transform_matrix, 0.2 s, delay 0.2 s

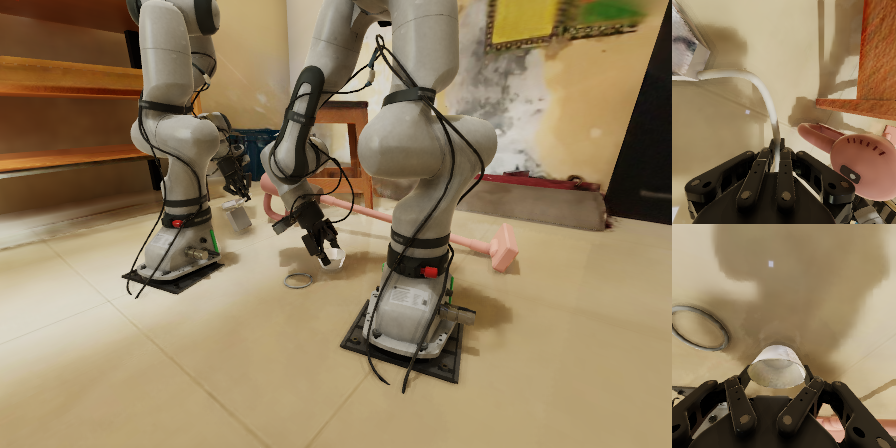R 132 -71 27, 3 -51 -86, 100 6 0, 83. L 368 425 91, 3 -50 -87, 29 -83 48, 12. Camera -586 -405 415, 86 39 -34, 41 -91 0
right matrix: -0.052 0.998 0.032 0.132 0.855 0.061 -0.515 -0.071 -0.516 0.001 -0.857 0.027; gripper: 0.083
left matrix: 0.957 0.287 0.034 0.368 0.266 -0.827 -0.496 0.425 -0.114 0.484 -0.868 0.091; gripper: 0.012

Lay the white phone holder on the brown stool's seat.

right matrix: -0.160 0.984 0.080 0.163 0.845 0.178 -0.505 -0.052 -0.511 -0.014 -0.859 0.090; gripper: 0.068
left matrix: 0.951 0.308 0.034 0.367 0.283 -0.821 -0.496 0.427 -0.125 0.481 -0.868 0.121; gripper: 0.000
